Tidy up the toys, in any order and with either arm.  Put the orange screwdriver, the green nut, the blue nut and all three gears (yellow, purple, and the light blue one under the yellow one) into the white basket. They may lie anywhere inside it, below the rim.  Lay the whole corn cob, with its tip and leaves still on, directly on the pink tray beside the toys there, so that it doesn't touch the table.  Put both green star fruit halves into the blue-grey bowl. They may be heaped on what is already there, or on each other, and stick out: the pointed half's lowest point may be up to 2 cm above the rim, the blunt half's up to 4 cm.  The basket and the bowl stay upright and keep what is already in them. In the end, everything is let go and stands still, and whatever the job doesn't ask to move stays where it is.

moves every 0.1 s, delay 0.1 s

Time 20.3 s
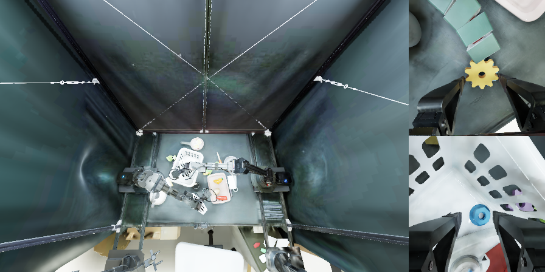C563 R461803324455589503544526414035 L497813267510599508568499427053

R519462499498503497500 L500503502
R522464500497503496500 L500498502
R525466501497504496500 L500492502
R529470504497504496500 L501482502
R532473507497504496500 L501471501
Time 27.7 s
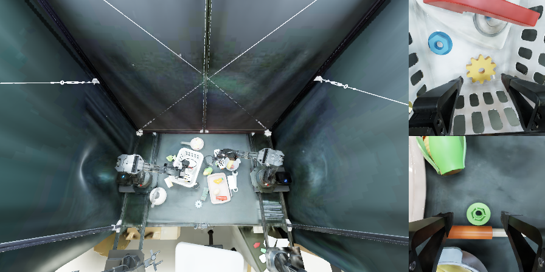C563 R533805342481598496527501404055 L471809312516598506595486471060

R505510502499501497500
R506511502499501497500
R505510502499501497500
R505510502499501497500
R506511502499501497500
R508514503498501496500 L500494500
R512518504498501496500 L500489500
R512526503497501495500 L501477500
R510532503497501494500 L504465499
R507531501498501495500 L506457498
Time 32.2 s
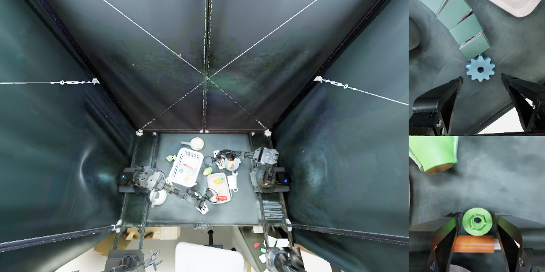C563 R533814343483598495527500404033 L497809266503600502563500422060

R507512501499501496490 L501495500
R507512500499501496490 L502494500
R507512500499501496490 L502494499
R507512500499500496490 L502494500
R507512500499500497490 L502494500
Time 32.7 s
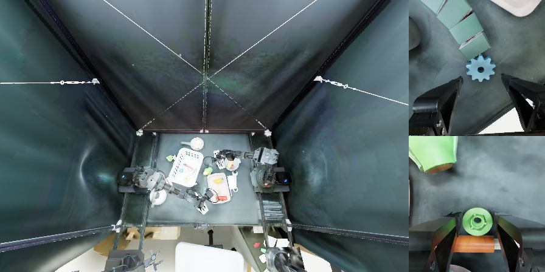C563 R533814343483598495526500403033 L497809266503600502563500422060

R507512500499500497490 L502494500
R506512500499500497490 L502494500
R507512500498500497490 L502494500
R508512499498500496490 L502495500
R507512500498501496490 L502495500
R508512500498501496490 L502495500
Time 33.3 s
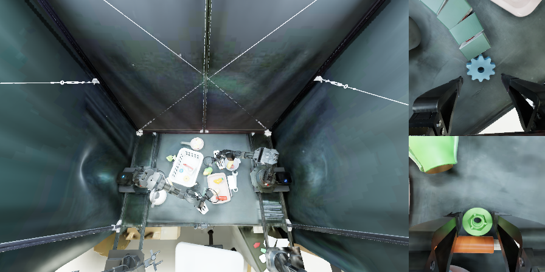C563 R533814343483598495527500404033 L497809267503600502563500422060

R508512500499501496490 L502495500
R507512500499501496490 L502495500
R507512500499501496490 L502495500
R507512500499500496490 L502495500
R507512499498500496490 L502495500
R507512500498500497490 L502495500
R507512500498501497490 L502497500
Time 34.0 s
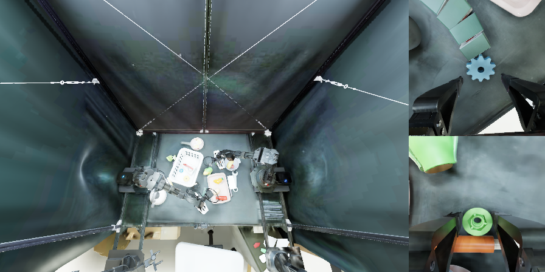C563 R533814343483598495527500404033 L497809266503600502563500422060

R507512500499501496490 L501497499
R507512500499501496490 L501498500
R508512500499500496490
R507512500498500496490
R507512500498500497490
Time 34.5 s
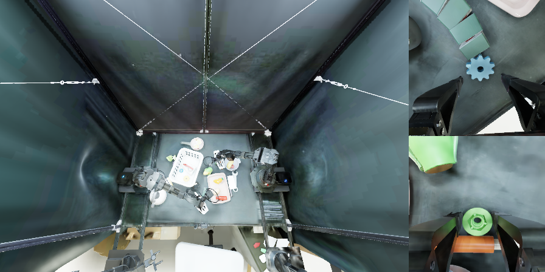C563 R533814343483598495526500404033 L497808266503600502563500422060

R506510500499501496490 L499503500499501500500
R505507501499501496490 L497508501
R505504500499500496490 L496515502500502500500
R502502500499500497490 L497519503
R499496501 L498520503
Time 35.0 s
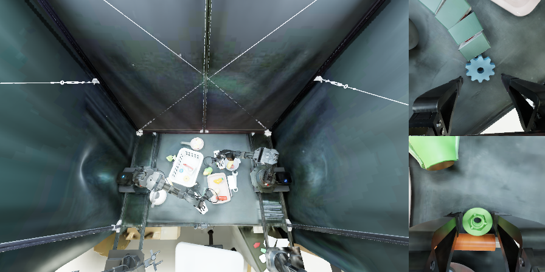C563 R534814343485599495527499404033 L497810266505600501562498422060

R496491502 L497520503
R493483502 L496519503501502503500
R491477501 L496517504501502503500
R488471501 L496514503501501503500
R486467502 L496512503
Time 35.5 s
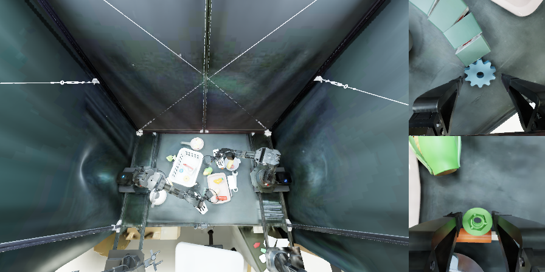C563 R532808343486599494526498404033 L498813266506600501561497421060

R483466502 L496511503501501503500
R480467503 L496511503
R476469503500498500490 L496511503501500503460
R474471503501496501490 L496511503501500503460
R470477504503491501490 L496511503501500503460
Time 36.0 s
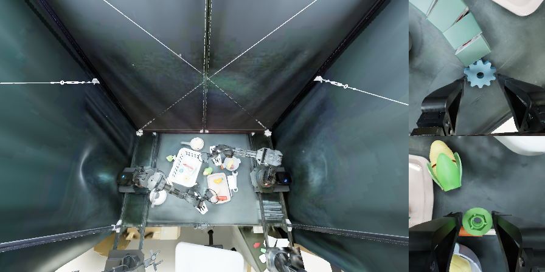C563 R524790343484599494528499404033 L497814266506600501561497421037

R466482504505487502490 L496511503501500503474
R463488505506484502490 L497510502501500502488
R461494505506484502490 L497510502
R460499506506484502490 L497508502
R459503506506484503490 L497508502
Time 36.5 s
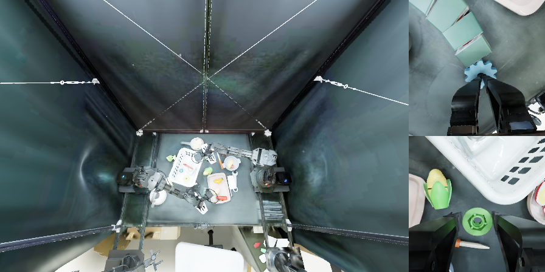C563 R511781344480598498545507411033 L497814266505600501561497421000

R458507506507484503490 L497508502
R458509507507484502490 L497508502
R458511507508484502490 L497508502
R459511507508484502490 L497508502
R459513506508484502490 L497508502
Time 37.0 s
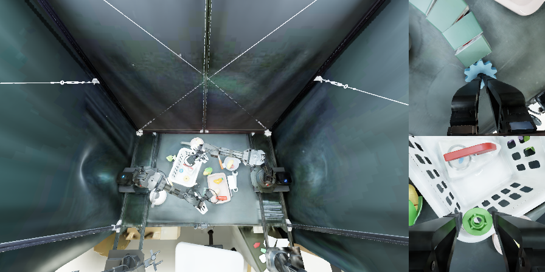C563 R491781346473596503567521429033 L497814266505600501561497421000

R460516506508484502490 L497508502
R463521506508485502490 L497508502
R466525505507487501490 L497508502
R473533505505492501490 L497508502
R480539503503496500490 L497508502
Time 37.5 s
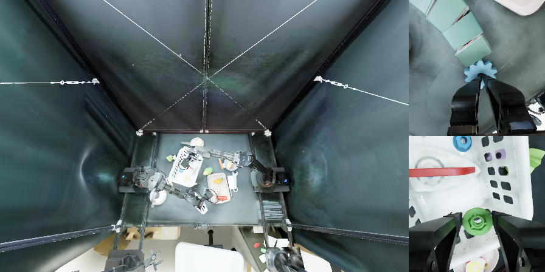C563 R476786348468594507579531448033 L497814266505600501561497421000

R489528503 L497508502
R495527502 L497508502
R497527502 L497508502
R499529501 L497508502
R501531500 L497508502
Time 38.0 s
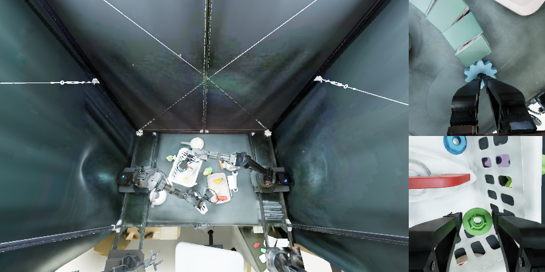C563 R471797349466593509581534451033 L497814266505600501561497421000

R502528500 L497508502
R502525500 L497508502
R503521500 L497508502
R503519500 L497508502
R503519500 L497508502
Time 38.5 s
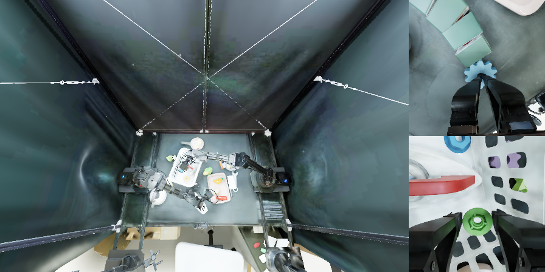C563 R471802349465593509580534452033 L497814266505600501561497421000

R503519499 L497508502
R503517500 L497508502
R503517499 L497508502
R503517500 L498507502
R503517500 L498507502
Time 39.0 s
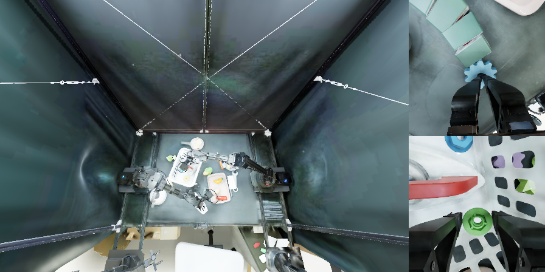C563 R471805349465593509580534452033 L497814266505600501561497421000

R503516500 L497508502
R503516499 L497508502
R504514500 L498507502
R504513500 L497508502
R504513500499500498514 L497508502
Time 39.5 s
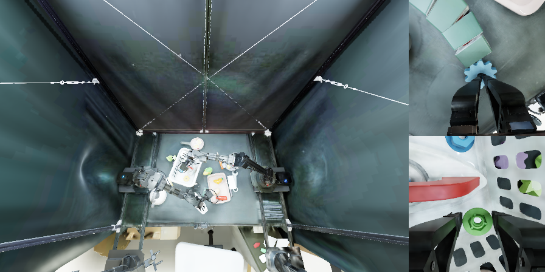C563 R471806349465593509581534452033 L497814266505600501561497421000

R503511501500500498514 L497508502
R503511500500500498511 L497508502
R503510501 L497508502
R503511501 L497508502
R503510501 L497508502
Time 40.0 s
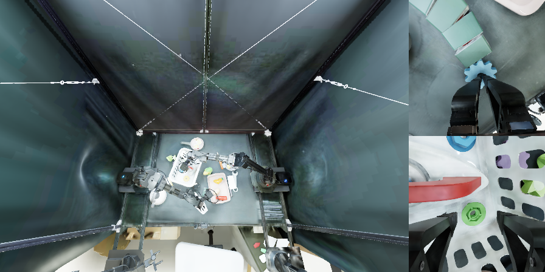C563 R471807349466593509581534452045 L497814266505600501561497421000

R503510501 L497508502
R503510501 L497508502
R503510501 L497508502
R503510501 L497508502
R503509501 L497508502
R503510501 L497508502
R503510501 L497508502
R503510501 L497508502
R503510501 L497508502
R503510501 L498507502
R503510501 L497508502
R503510500 L497508502
R503510500 L497508502
R503510501 L497508502
R503510501 L497508502
R503510501 L497508502
R503510500 L497508502
R503510501 L497508502
R503510501 L497508502
R503510501 L497508502
R502510500 L497508502
R503510501 L497508502
R502508500 L497508502
R502507500 L497508502
R502507500 L497508502
R502507500 L497508502
R502504500 L497504502
R502500500 L497501503
R502493500 L497497503
R501485501 L497493503501500502500
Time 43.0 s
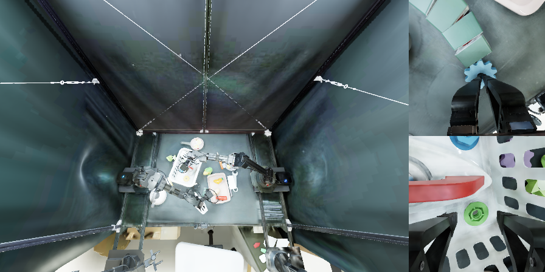C563 R471808349467594509581533452045 L497814266505600501561497421000

R501473502 L498490503501500502540
R500462502 L500487502500500501540
R504452505 L504487500499500499540
R508449506500500503500 L505489500499500498530
R516451509499498502500 L506489500499500498516
